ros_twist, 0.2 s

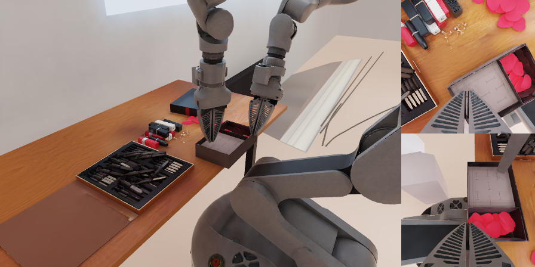R 393 23 49, 2 42 -91, 100 -4 1, 3. L 482 160 66, 2 -2 -100, -52 -85 0, 4. Camera 91 844 516, 46 -74 -49, -85 -53 0

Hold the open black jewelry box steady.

right_twist: {linear: {x: 0.000, y: 0.000, z: 0.000}, angular: {x: 0.00, y: 0.00, z: 0.00}}
right_gripper: {position: 0.000}
left_twist: {linear: {x: -0.014, y: 0.001, z: -0.032}, angular: {x: 0.00, y: 0.00, z: 0.00}}
left_gripper: {position: 0.001}
